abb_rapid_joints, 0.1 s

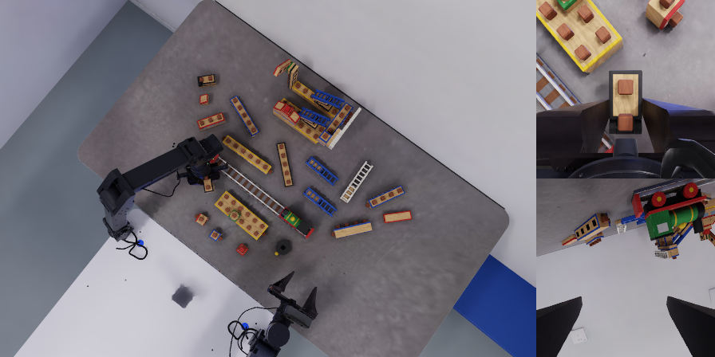R joints 2 2 1 -8 -3 15, 242 -282 143, 98 11 -18, -6 96 28, 88. L joints -17 111 81 -65 17 -62, 309 166 61, -18 -26 -95, -74 67 -4, 31. Camera 296 -116 1526, 10 9 -99, 61 -79 -1
T_ROB_R: MoveAbsJ [2.2,1.7,0.7,-7.7,-2.6,14.9], vmax, fine, tool0;
T_ROB_R: g_MoveTo 87.8;
T_ROB_L: MoveAbsJ [-16.9,111.4,81.0,-65.0,16.6,-62.2], vmax, fine, tool0;
T_ROB_L: g_MoveTo 31.2;

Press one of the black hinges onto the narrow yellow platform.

T_ROB_L: MoveAbsJ [-17.5,115.2,91.3,-68.5,16.7,-71.2], vmax, fine, tool0;
T_ROB_L: g_MoveTo 0.0;
